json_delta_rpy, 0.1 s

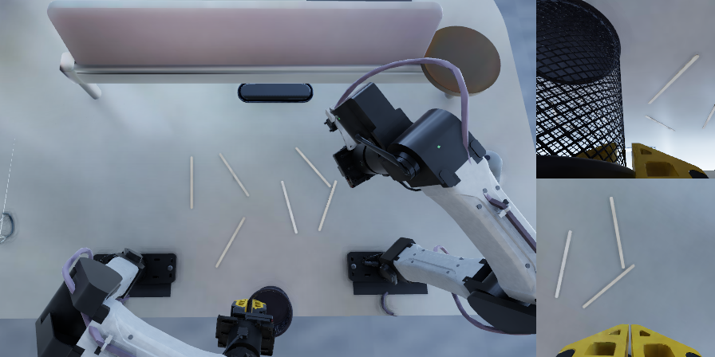R 198 -171 251, 28 6 -96, 49 -87 9, 0. L -74 25 146, 49 -6 -87, 13 99 0, 7. Camera 2 -2 846, 26 -2 -97, -1 -100 1

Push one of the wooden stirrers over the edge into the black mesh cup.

{"right": {"position": {"x": -10.9, "y": 24.8, "z": -13.9}, "rotation": {"roll": -1.5, "pitch": 1.7, "yaw": 3.6}}, "left": {"position": {"x": -25.4, "y": 10.2, "z": -7.8}, "rotation": {"roll": -1.0, "pitch": 0.1, "yaw": -1.8}, "grip": 0.00}}
